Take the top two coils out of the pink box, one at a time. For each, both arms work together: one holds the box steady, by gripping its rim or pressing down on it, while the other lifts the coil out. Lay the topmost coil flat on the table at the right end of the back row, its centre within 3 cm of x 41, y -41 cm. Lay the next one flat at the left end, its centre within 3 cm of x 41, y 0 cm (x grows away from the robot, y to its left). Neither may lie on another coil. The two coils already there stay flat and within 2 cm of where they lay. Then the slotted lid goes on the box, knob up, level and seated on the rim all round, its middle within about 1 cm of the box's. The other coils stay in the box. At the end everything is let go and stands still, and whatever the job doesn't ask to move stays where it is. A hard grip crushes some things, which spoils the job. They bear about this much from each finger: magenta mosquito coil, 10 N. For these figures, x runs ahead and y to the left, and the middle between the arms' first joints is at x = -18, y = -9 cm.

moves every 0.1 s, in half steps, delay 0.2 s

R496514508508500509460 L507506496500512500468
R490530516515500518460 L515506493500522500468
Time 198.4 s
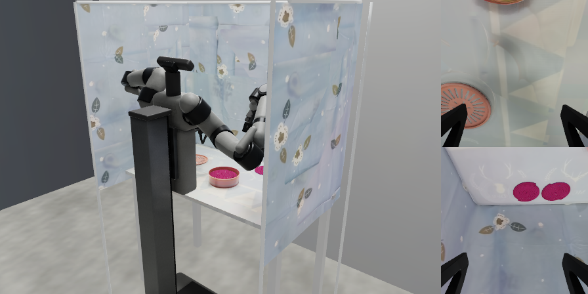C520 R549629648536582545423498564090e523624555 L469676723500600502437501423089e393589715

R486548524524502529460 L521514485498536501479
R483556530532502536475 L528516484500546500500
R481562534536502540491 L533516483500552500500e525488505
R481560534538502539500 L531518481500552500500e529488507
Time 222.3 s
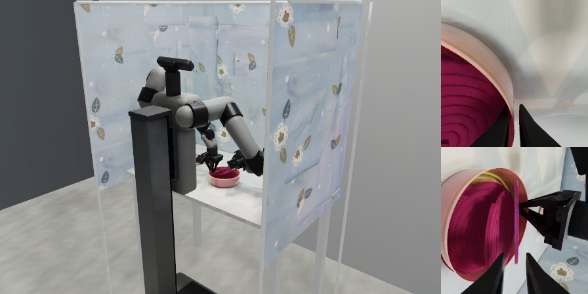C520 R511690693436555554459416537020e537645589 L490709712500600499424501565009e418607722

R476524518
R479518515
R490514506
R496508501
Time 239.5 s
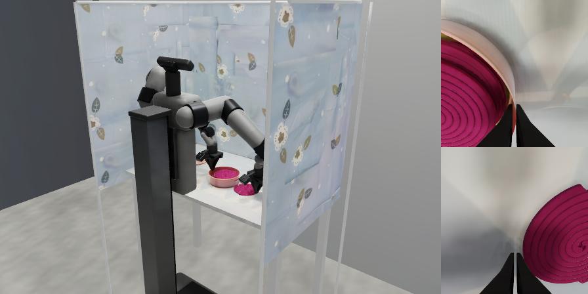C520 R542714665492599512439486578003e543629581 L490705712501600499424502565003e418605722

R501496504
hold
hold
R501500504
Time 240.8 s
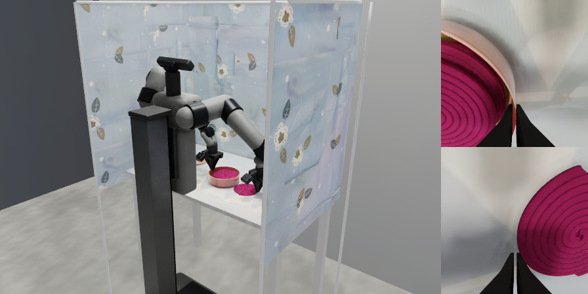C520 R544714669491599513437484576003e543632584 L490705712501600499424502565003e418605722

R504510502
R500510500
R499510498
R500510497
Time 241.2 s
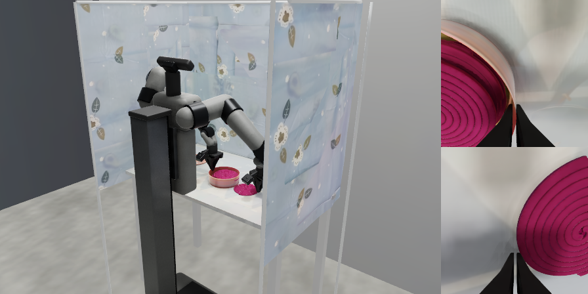C520 R545715670492599513436485576003e543633585 L490705712501600499424502565003e418605722

R499510496
R496508498
R493506498
R494506500
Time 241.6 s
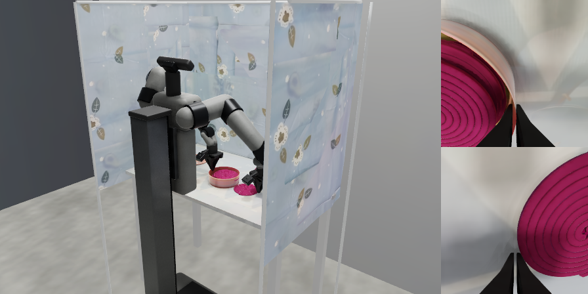C520 R546716670492599513436485576003e542634586 L490705712501600499424502565003e418605722

R496506498
R496504498
R496504498
R494504500
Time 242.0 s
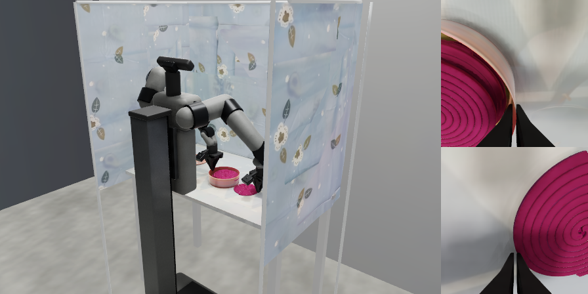C520 R545716671492599514436484576003e542634586 L490705712501600499424502565003e418605722

R493506498
R492506496
R492506496
R490506498
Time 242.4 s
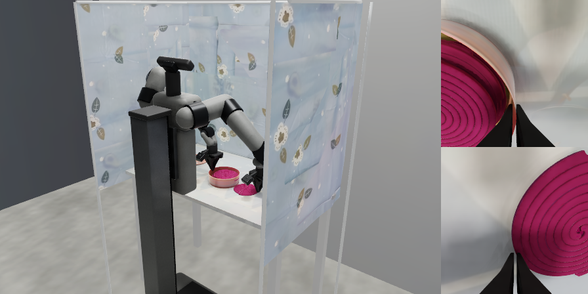C520 R545716671492599514436484575003e542635586 L490705712501600499424502565003e418605722

R489506499
R489506499
R500500500
hold
hold
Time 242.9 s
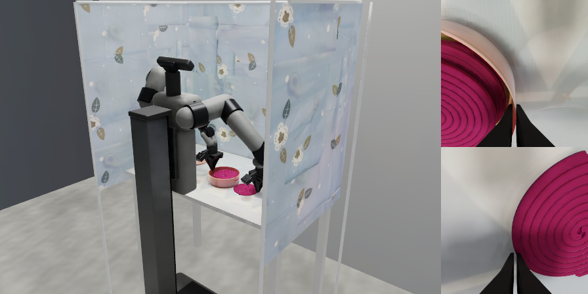C520 R545716671492599514436485575003e542635586 L490705712501600499424502565003e418605722

R497504497
R496504495
R497504497
hold
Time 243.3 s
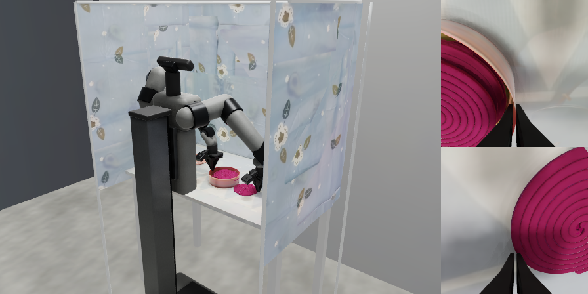C520 R545716672492599514436485576003e542635586 L490705712501600499424502565003e418605722

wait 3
R499500493
R501502489496500501500
R499504490
R498508491
R497506497
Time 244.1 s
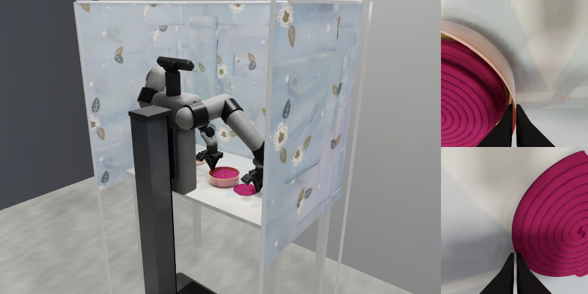C520 R545716671492599512437485576003e542635586 L490705712501600499424502565003e418605722

R497502500
R496502501
R494502502
R493502504
R491502505
R491502505
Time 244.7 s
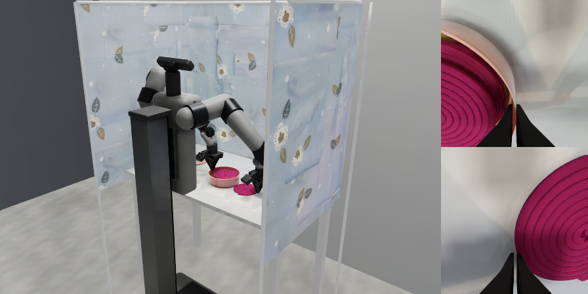C520 R545717670492599511436486576003e542635587 L490705712501600499424502565003e418605722

R493502504
R493502504
R493502504
R494502502
R494502502
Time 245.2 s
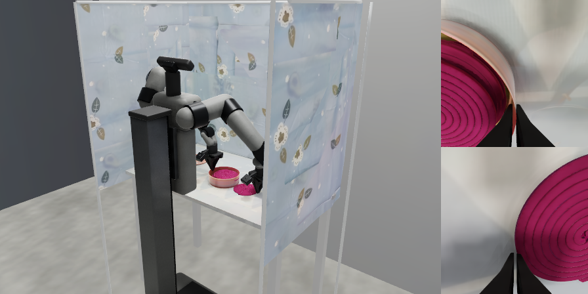C520 R545717670493599511436487576003e542635586 L490705712501600499424502565003e417605722

R494502502
R494502502
R494496502504500505500
R494492502506500508500
R496486501512500511500
R496482501514500514500
R496480501517500514500
R494482502517500514500
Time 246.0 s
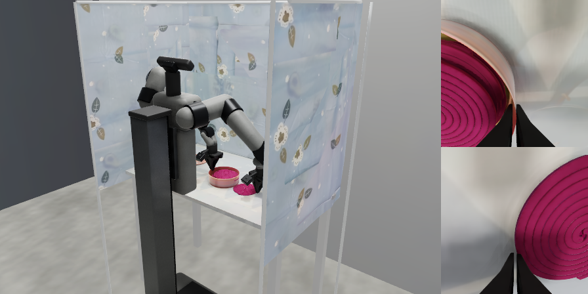C520 R544716670487598516437480575003e542634585 L490705712501600499424501565003e417605722

R494484500516498513500
R503486495512500511500
R509486495511500509500
R507488496511500507500
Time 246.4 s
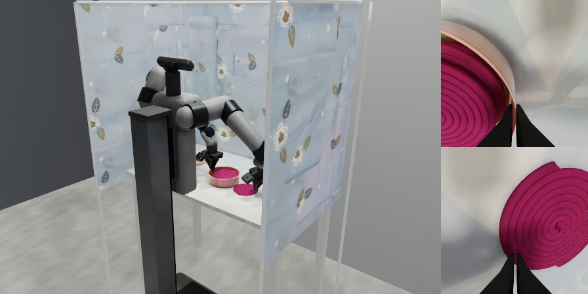C520 R542713672478594526440466572003e542633583 L490705712501600499424501565003e417605722

R509494495505500503500
R509500492
R507498496
R509498498
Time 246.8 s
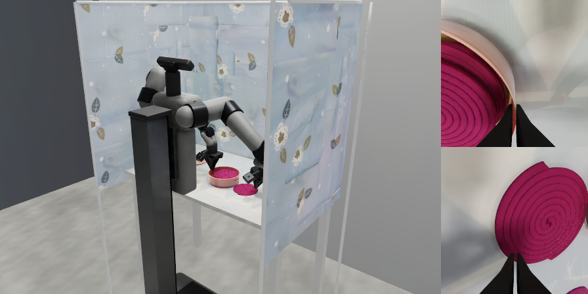C520 R542711672474591531441459570003e542633581 L490705712501600499424501565003e417605722

R509498498
R507498499
R506500498
hold
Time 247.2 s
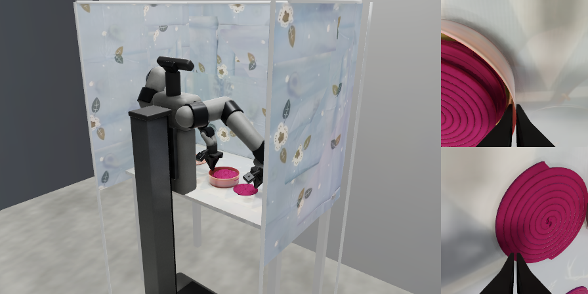C520 R542711672474591532441459570003e542632581 L490705712501600499424501565003e417605722

hold
hold
hold
hold
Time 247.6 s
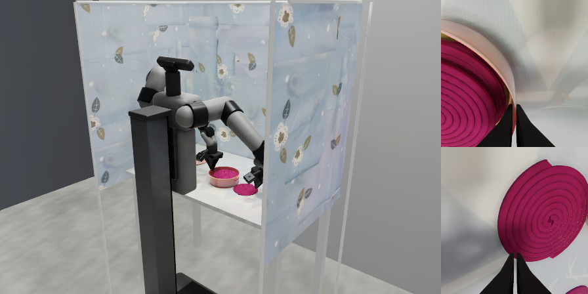C520 R543711672474591532441459570003e542632582 L490705712501600499424501565003e417605722

R502504499492500494500
R505508496485500489500
R504512499479500481500
R504510505476502478500
R498506507480500483500
R496502511487500487500
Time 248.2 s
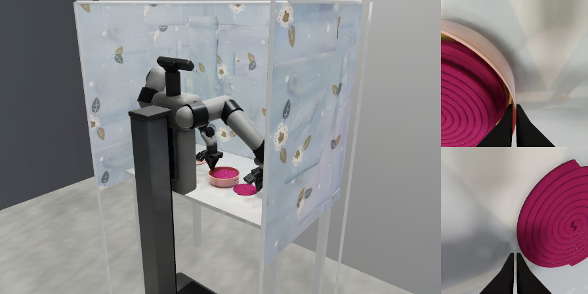C520 R545714669484597519438475574003e543632583 L490705712501600499424501565003e417605722

R498504510495500494500
R495506509
R495508507
R494510505
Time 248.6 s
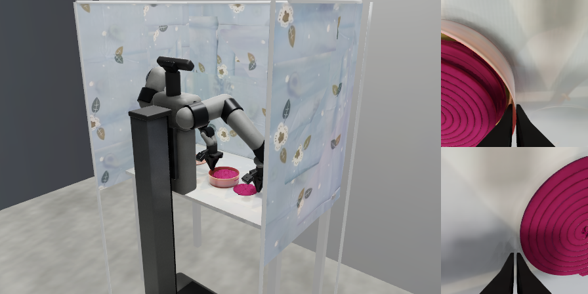C520 R545715669492599511437486576003e543633586 L490705712501600499424501565003e417605722

R491506505
R491502505
R491500502
R491500502
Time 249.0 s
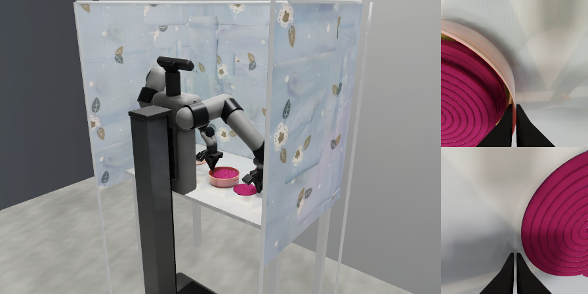C520 R546716670492599511437487576003e543634586 L490705712501600499424501565003e417605722

R491500502
R491500502
R493500504
R494500502
R497500503
hold
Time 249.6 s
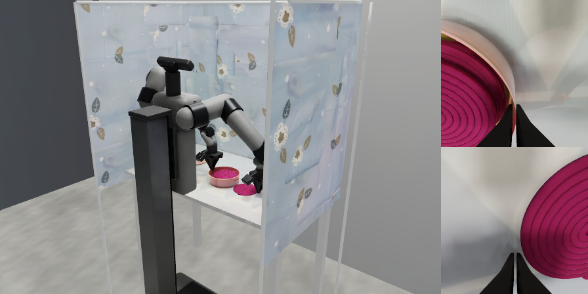C520 R545716670492599511437486576003e543634586 L490705712501600499424501565003e417605722

hold
R497500503
R494500505
R492500506
R491500508
R491500508
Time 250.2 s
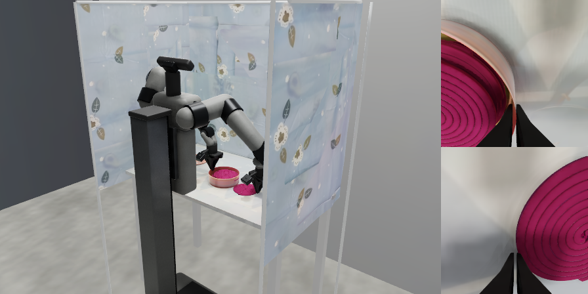C520 R544717670491599511436486576003e542634586 L490705712501600499424501565003e417605722

R489498509
R491498508
R491498508
R491498508
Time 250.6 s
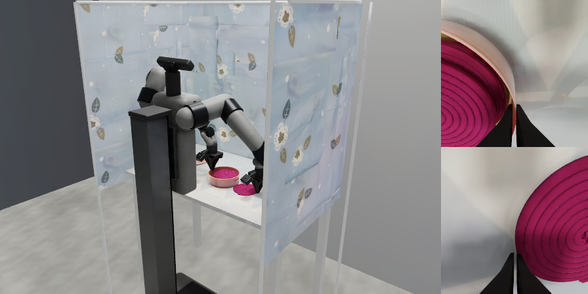C520 R544717670493599510436487576003e542635587 L490705712501600499424501565003e417605722

R490498506
R490500506
R490500506
R492498506
R492498506
R500500500500500500500
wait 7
R498498501501500502500
R498494501504500505500
R498492501508500506500
R500488503509500508500
R497486503511500509500
R496486501511500509500
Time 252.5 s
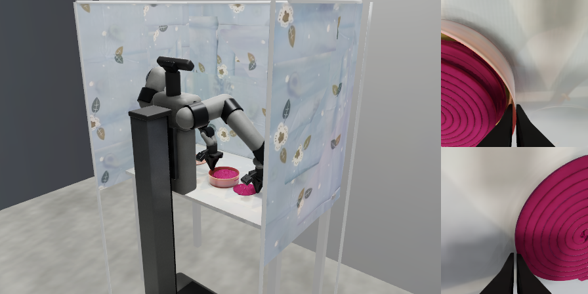C520 R544716670491599513437484576003e542634586 L490705712501600499424501565003e417605722

R494486500511500509500
R494486500512498511500
R493486501512498511500
R494488500511498509500
